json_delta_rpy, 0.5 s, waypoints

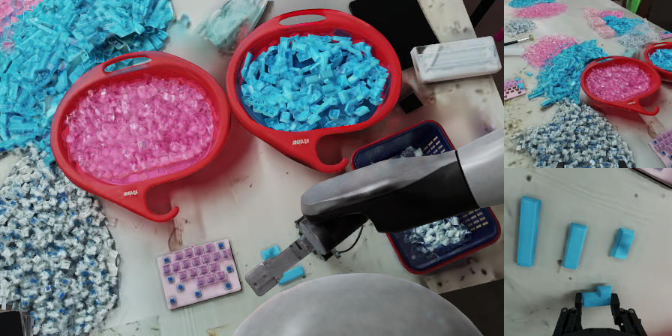R 274 -96 25, 6 2 -100, 90 42 7, 36. L 248 435 269, 74 -30 -60, -36 -93 2, 69. Camera 130 48 1072, 28 -6 -96, -22 -98 0

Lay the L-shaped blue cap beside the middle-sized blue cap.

{"right": {"position": {"x": -0.7, "y": 0.2, "z": -7.8}, "rotation": {"roll": 0.2, "pitch": 0.0, "yaw": 0.0}, "grip": 0.71}}
